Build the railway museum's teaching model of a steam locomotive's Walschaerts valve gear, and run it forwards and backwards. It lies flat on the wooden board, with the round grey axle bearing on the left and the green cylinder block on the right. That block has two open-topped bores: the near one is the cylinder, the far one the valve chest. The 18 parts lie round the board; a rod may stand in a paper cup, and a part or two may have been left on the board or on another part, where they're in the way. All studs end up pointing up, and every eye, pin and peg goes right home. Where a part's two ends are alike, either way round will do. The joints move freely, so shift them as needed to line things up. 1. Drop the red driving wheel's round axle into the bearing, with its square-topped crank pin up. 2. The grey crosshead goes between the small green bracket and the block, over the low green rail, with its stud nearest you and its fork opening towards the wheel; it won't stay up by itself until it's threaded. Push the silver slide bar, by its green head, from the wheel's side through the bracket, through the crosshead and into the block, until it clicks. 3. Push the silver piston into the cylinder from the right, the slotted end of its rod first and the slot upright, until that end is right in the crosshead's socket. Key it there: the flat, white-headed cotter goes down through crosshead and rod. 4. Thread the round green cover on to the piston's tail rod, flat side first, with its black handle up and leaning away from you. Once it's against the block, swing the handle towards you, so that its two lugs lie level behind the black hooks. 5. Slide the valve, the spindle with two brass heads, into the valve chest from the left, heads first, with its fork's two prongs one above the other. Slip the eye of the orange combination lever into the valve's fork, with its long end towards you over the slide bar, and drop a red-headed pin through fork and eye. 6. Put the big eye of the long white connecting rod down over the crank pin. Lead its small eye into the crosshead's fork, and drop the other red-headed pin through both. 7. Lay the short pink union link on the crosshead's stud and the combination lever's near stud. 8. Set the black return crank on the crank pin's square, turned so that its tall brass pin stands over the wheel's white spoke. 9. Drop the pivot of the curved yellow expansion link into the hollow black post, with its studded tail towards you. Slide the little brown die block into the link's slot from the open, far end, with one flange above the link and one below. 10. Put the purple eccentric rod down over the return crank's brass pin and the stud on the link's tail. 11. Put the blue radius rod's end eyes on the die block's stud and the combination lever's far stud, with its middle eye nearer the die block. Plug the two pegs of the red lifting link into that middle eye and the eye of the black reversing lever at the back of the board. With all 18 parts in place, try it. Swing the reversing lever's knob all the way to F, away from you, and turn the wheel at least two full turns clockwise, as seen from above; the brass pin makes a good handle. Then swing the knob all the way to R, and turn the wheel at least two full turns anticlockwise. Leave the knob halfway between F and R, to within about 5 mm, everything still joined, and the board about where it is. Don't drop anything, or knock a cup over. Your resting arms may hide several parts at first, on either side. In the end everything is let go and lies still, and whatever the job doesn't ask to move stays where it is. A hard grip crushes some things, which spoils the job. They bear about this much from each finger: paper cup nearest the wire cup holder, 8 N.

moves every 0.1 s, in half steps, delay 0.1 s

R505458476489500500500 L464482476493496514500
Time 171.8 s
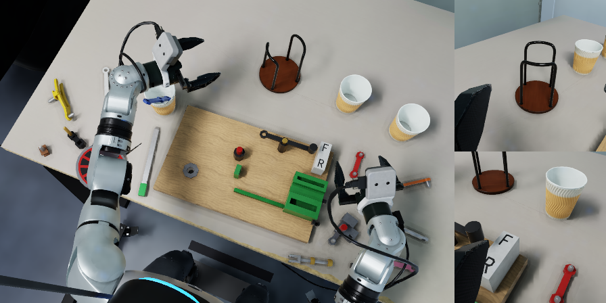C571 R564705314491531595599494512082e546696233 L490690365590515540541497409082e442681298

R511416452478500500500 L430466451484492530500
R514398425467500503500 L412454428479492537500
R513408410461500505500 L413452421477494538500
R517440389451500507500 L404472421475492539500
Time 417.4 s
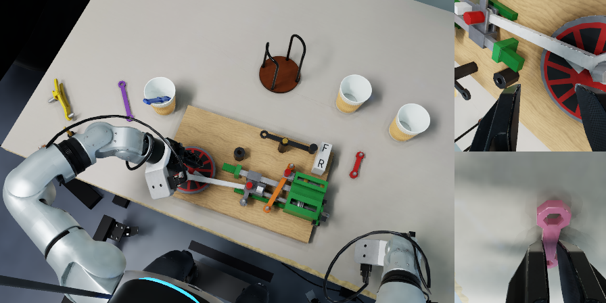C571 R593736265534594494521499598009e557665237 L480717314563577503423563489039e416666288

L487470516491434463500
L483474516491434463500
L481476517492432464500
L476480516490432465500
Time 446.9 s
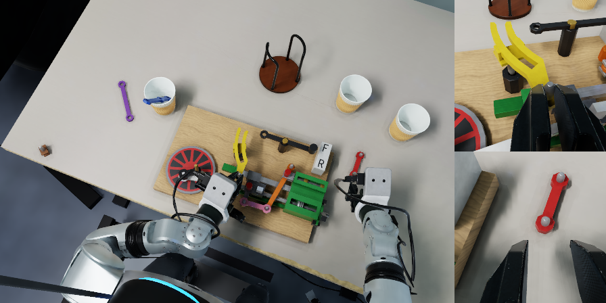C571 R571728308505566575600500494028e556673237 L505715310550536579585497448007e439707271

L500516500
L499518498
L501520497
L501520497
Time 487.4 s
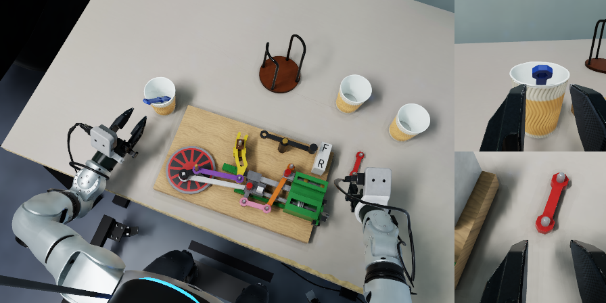C571 R571728308505566575600500494028e556673237 L451713346554492584584498446031e416686281

L508500518
L510498520
L513498521
L512498519
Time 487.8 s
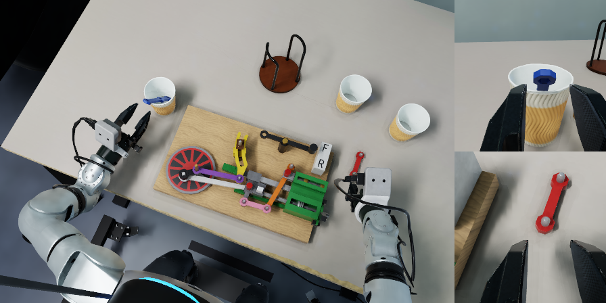C571 R571728308505566575600500494028e556673237 L453713349554492584584498446031e418687282

L508496514
L508496514
L509496516
L508496514
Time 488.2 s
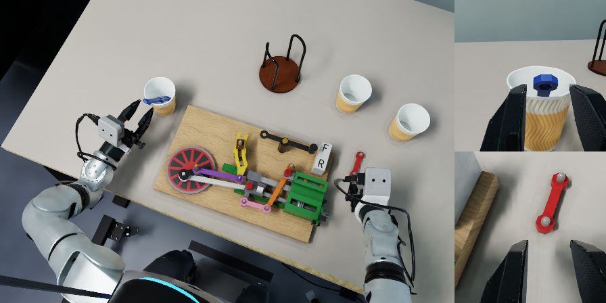C571 R571728308505566575600500494028e556673237 L454713351554492584584498446031e419687283

L506498510500500500494
L505498507499500498494
L504496505
L503496503
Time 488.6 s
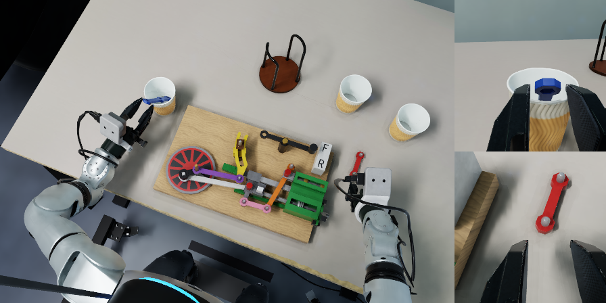C571 R571728308505566575600500494028e556673237 L454713352554493584584498446025e420687283

L503496503
L503496503
L502498504502500499474
L501500502500500500474
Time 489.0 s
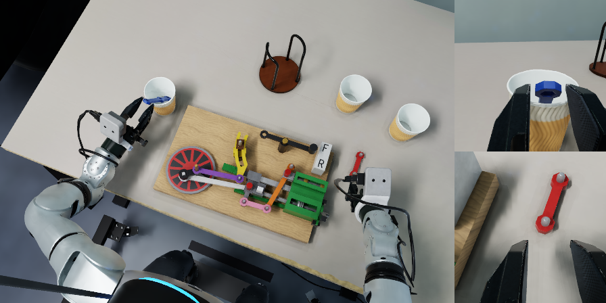C571 R571728308505566575600500494028e556673237 L454713352554492584584498446017e420687283

L500500500500500500483
L500500500500500500483
L500500500500500500483
hold
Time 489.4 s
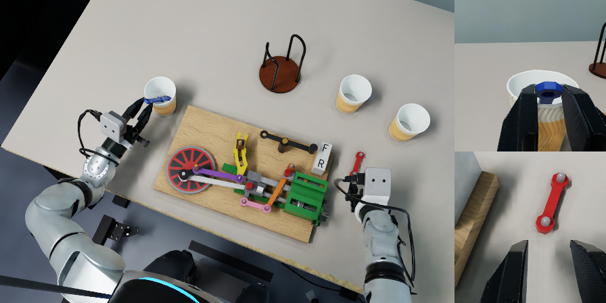C571 R571728308505566575600500494028e556673237 L454712352554492584584498446017e418685283

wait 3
L493482488
L486462478
L486450467
L493452462
L489448459
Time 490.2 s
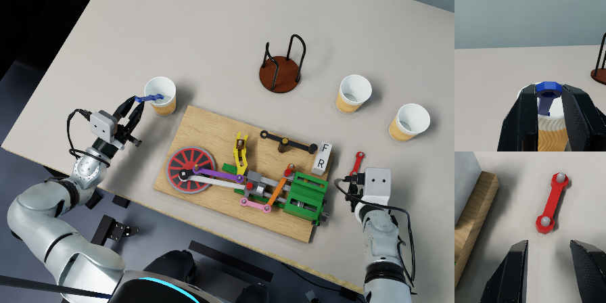C571 R571728308505566575600500494028e556673237 L450705349553492585585499447017e414678282

L488442455
L484444450495506504490
L482448447491508510490
L486480452482510520490
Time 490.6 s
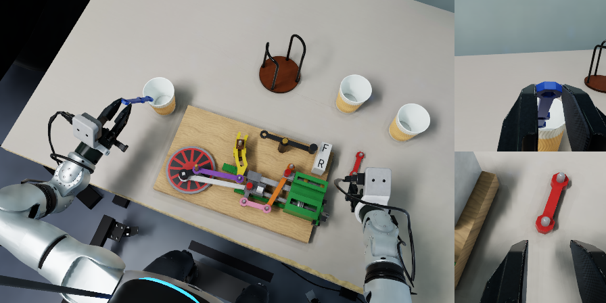C571 R571728308505566575600500494028e556673237 L445693341554495584584502446017e409665278

L491508458477512527490
L491536463470512538490
L489548463465514547490
L495554467462514550490
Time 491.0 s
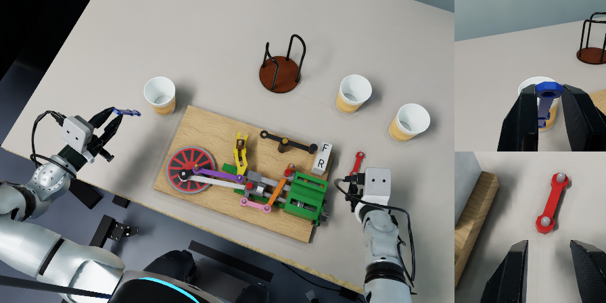C571 R571728308505566575600500494028e556673237 L443695335559519579578512439017e409652275

L498556470462516550490
L505552476465516551490
L505550481463516552490
L508548482464516554490
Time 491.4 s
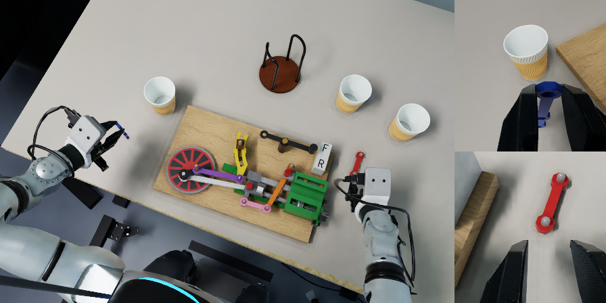C571 R571728308505566575600500494028e556673237 L444704330554556563565520427017e411644273

L506548482466516553490
L506544484467516555490
L504542488467516555490
L502538488468516554490
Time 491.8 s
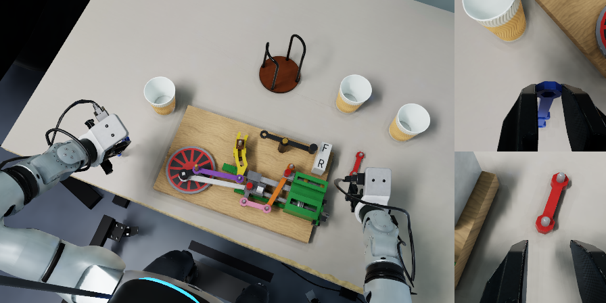C571 R571728308505566575600500494028e556673237 L446713326539582542550520416017e412649276

L496532491471514555490
L490528498473514559490
L484530498471512562490
L478534498473508565490
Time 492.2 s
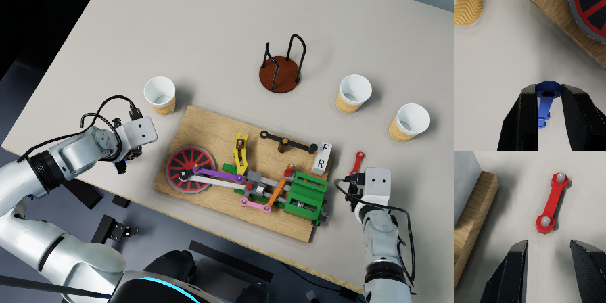C571 R571728308505566575600500494028e556673237 L451717325521594525533517407017e415661285

L474544494471506566490
L487546499470508562490
L493546503469510561490
L501544508469510561490
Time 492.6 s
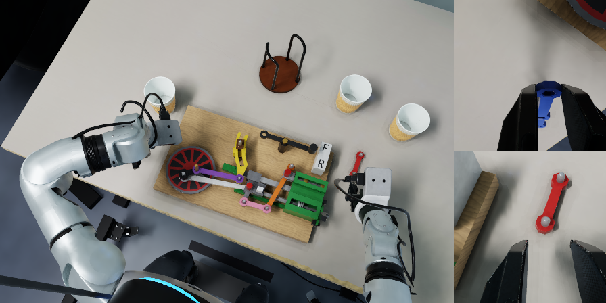C571 R571728308505566575600500494028e556673237 L453725325484599504518507402017e433666298

L503542512469510561490
L493526514483506542490
L481506517496500521490
L483496511503498507490
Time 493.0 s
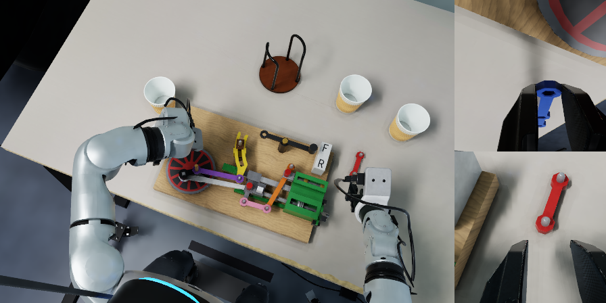C571 R571728308505566575600500494028e556673237 L453730325464593494514499401017e447667303

L497494508
L499494509
L501494508
L500496506
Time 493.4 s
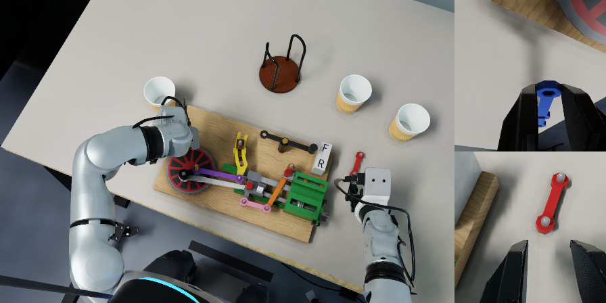C571 R571728308505566575600500494028e556673237 L453729326463593495513500401017e447667303

L502498504
hold
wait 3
L500506500
L500512500499500503490
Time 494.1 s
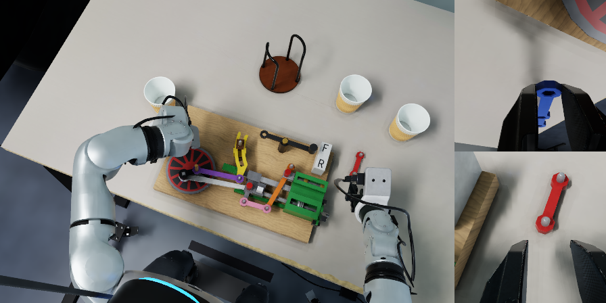C571 R571728308505566575600500494028e556673237 L453729326463593496513501401017e447667303

L499516498
L497514499
L495514498499500503490
L497516499
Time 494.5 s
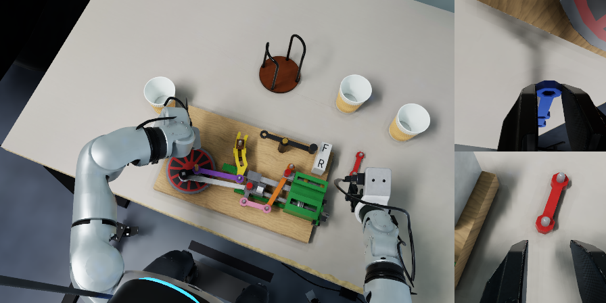C571 R571728308505566575600500494028e556673237 L453731326462592495513501401017e448669303

L497520497500500504490
L497514497
L497514499
L495514498
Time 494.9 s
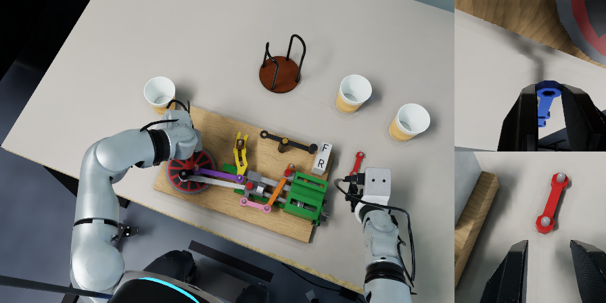C571 R571728308505566575600500494028e556673237 L453733326460592496513501401017e449670302

L495516498
L497514499
L500510500
L502506499
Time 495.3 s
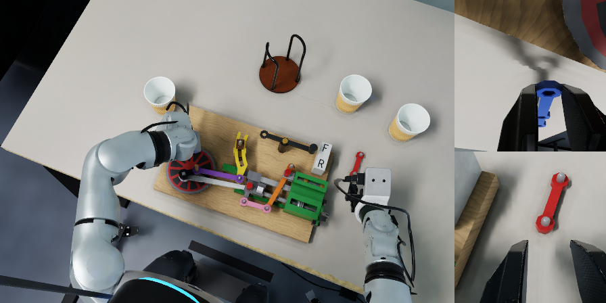C571 R571728308505566575600500494028e556673237 L452735326460591496513501401017e449671302

L501504497
L501504497
L501504497
L498504496
hold
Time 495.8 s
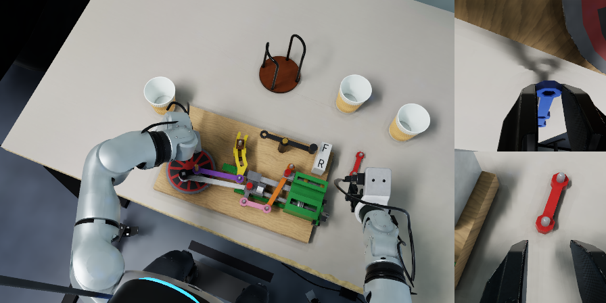C571 R571728308505566575600500494028e556673237 L452735326460591496513501401017e450672302

hold
hold
hold
L499500498498500501516
L500500500498500501516
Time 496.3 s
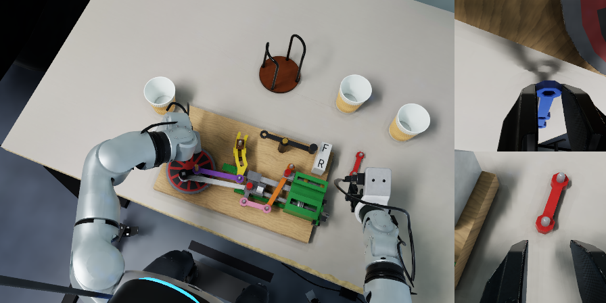C571 R571728308505566575600500494028e556673237 L452735326460592496513501401019e449672302

L500500500498500501512
hold
hold
hold
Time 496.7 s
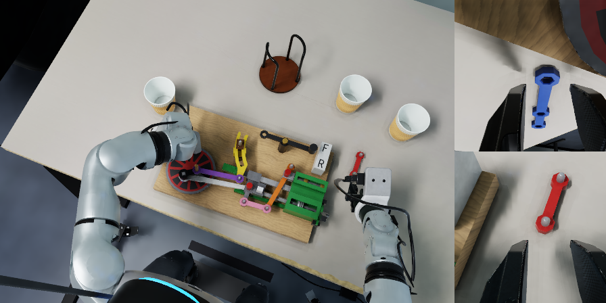C571 R571728308505566575600500494028e556673237 L452736326460591495513500401031e450672302

hold
L507486501
L512472504502500499500
L512458502503500492505
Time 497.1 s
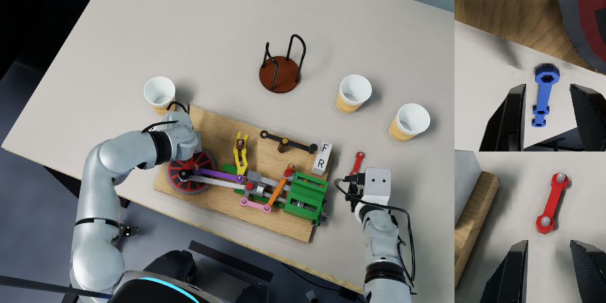C571 R571728308505566575600500494028e556673237 L454734326460591496512501401031e448670302

L506452500503500486505
L484468494502500464500
L470488491506502446500
L460498488508506432500
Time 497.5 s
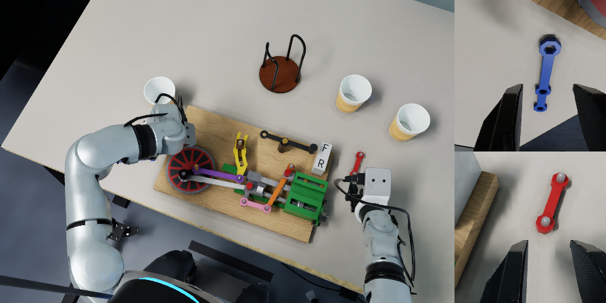C571 R571728308505566575600500494028e556673237 L446728326474596496517501402036e437665299

L472496494512510426500
L477490501515512420500
L480486504516512418500
L475482508517510417500
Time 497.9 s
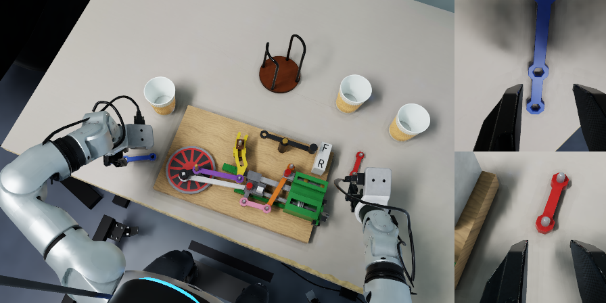C571 R571728308505566575600500494028e556673237 L435731322521598500514497401036e415662287

L470480510517506417500
L485478515516504444500
L492478518513500473500
L502486510507500491500
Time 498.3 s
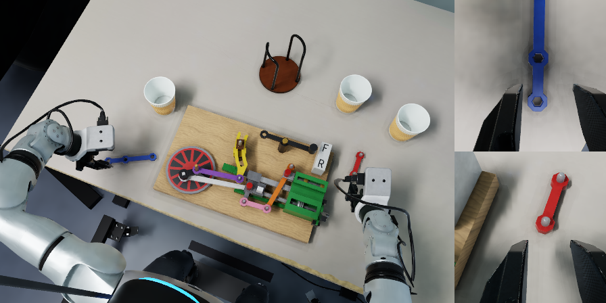C571 R571728308505566575600500494028e556673237 L433729323548588504511499401036e411662282

L497494503
L499496503
hold
hold
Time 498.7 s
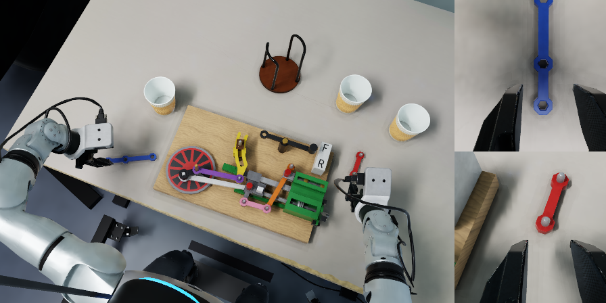C571 R571728308505566575600500494028e556673237 L433728324549587505511500401036e411662282

hold
hold
hold
hold
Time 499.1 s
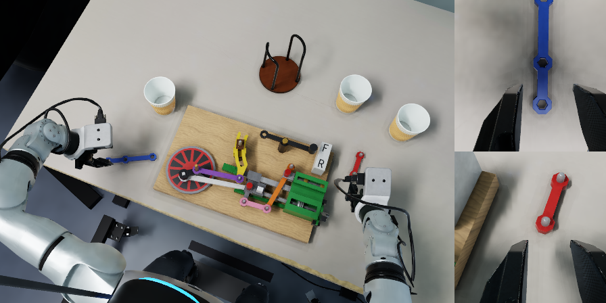C571 R571728308505566575600500494028e556673237 L433728324549587506512500401036e411662282

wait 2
L507516501500500500494
L513528501500500500494
L516534502
L506526498
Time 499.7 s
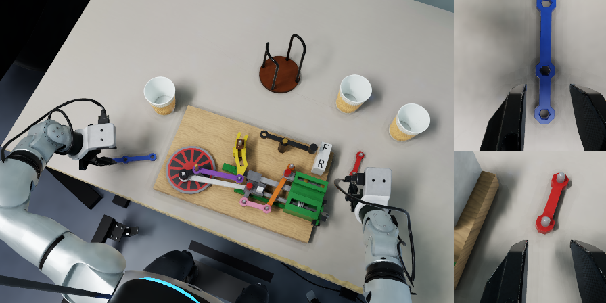C571 R571728308505566575600500494028e556673237 L435732324551586506512500401031e412664283

L505524496
L506522498
L507524497
L506520498
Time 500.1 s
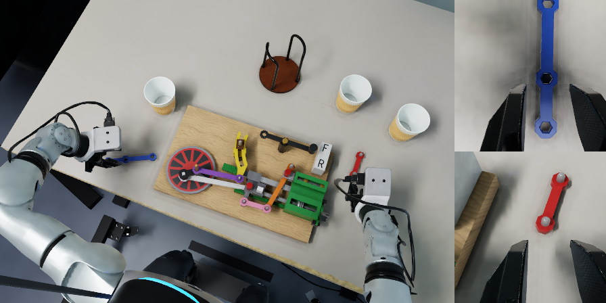C571 R571728308505566575600500494028e556673237 L437734325550586506512500401031e412666284

L504516498
L505516496
L506518498
L506518498
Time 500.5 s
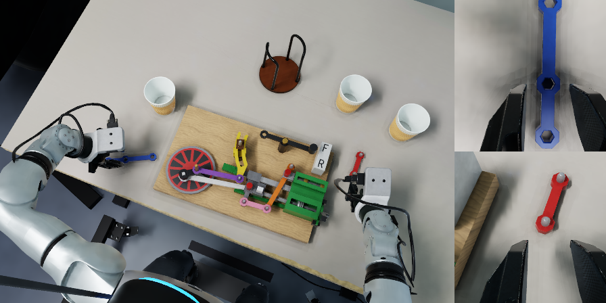C571 R571728308505566575600500494028e556673237 L438736325550586507513500401031e413667284

L503514497499502503493
L501508497499502503493
L500504496
L500504496
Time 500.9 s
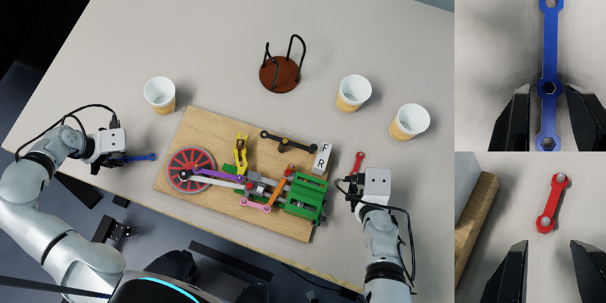C571 R571728308505566575600500494028e556673237 L438737325550586506513500401024e413668285

L501504497
L501504497
L501502497499502503475
L501502497500502500475
L501502497500502500483
